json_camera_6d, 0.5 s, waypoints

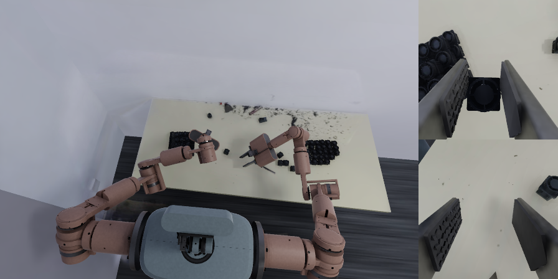R 192 120 1282, -63 48 61, -27 -87 41, 47. L -27 9 1259, -2 3 100, 89 46 1, 28. Camera 1293, 1 -43 -90
{"right": {"position": [0.192, 0.120, 1.282], "rotation": [-0.729, -0.095, -0.678, -0.266, -0.873, 0.408], "gripper": 0.047}, "left": {"position": [-0.027, 0.009, 1.259], "rotation": [0.458, -0.888, 0.036, 0.889, 0.458, 0.006], "gripper": 0.028}}

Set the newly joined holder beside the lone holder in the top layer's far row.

{"right": {"position": [0.190, 0.121, 1.282], "rotation": [-0.729, -0.094, -0.678, -0.267, -0.873, 0.407], "gripper": 0.048}, "left": {"position": [-0.127, -0.064, 1.299], "rotation": [0.148, -0.989, -0.024, 0.936, 0.132, 0.327], "gripper": 0.024}}
